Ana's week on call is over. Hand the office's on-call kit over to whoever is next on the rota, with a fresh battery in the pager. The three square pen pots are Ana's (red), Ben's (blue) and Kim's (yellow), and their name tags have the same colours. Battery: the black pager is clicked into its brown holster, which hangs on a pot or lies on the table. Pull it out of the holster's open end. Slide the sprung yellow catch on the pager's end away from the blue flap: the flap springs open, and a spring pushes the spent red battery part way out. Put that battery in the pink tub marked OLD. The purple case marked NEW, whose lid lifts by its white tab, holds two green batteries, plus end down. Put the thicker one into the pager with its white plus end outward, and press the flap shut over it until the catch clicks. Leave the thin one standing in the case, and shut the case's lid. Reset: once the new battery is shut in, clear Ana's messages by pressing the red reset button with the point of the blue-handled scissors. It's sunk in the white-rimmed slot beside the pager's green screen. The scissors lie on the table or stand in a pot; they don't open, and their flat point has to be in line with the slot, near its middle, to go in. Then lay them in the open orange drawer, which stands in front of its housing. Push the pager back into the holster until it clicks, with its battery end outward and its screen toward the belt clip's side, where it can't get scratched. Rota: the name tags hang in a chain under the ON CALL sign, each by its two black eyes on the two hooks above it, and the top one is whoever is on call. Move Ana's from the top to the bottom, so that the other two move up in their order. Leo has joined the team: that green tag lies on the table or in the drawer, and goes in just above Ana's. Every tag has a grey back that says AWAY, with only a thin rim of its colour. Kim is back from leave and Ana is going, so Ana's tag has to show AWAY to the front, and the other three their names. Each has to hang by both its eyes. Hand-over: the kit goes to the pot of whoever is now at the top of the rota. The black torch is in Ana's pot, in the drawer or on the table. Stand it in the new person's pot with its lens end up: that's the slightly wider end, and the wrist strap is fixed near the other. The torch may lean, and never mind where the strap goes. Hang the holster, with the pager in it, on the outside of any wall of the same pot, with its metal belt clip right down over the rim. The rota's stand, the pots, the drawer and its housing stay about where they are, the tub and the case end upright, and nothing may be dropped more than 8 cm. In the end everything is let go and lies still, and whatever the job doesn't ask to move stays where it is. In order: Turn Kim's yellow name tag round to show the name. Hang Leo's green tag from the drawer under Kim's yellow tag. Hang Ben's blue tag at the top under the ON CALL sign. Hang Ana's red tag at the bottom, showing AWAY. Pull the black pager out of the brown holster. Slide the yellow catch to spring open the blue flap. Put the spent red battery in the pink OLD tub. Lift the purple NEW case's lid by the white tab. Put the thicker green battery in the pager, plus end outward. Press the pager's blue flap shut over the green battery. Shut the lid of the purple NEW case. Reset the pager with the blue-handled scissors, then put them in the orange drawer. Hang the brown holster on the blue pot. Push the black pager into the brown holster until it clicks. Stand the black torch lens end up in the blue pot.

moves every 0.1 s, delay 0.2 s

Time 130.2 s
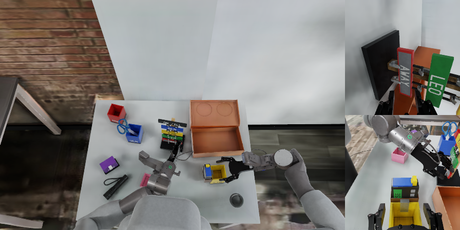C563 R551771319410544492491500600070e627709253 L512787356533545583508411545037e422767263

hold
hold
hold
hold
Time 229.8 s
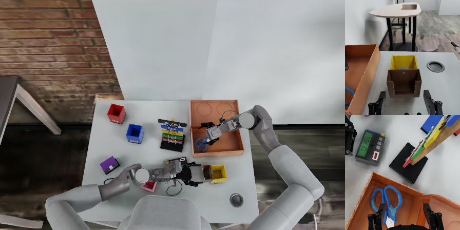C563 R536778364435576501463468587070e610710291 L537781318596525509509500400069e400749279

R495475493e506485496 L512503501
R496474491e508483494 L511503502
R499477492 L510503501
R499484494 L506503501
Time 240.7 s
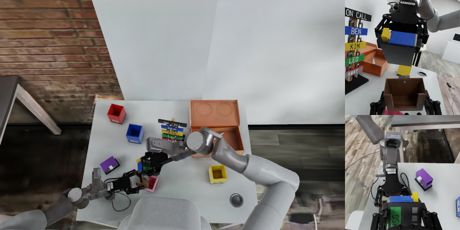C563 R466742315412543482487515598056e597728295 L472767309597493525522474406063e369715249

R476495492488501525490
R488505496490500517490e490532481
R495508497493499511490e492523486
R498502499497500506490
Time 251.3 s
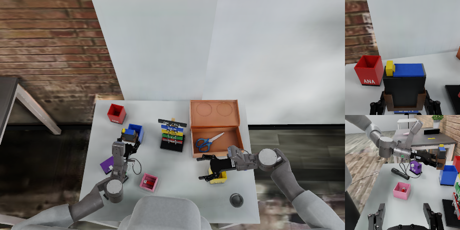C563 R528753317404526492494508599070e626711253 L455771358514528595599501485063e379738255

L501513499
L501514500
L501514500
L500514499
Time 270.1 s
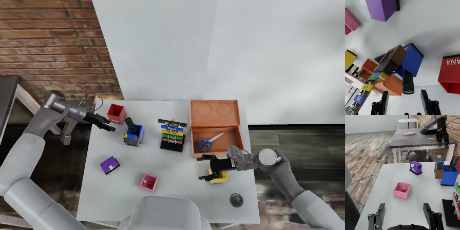C563 R528752317404526492494508599070e626711253 L435759367564577501448542575059e383693291

hold
hold
hold
hold
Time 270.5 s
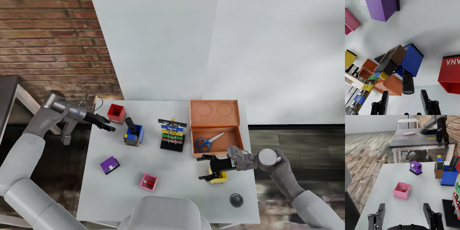C563 R528752317404526492494508599070e626711253 L435759367564577501448542575059e383693291

done
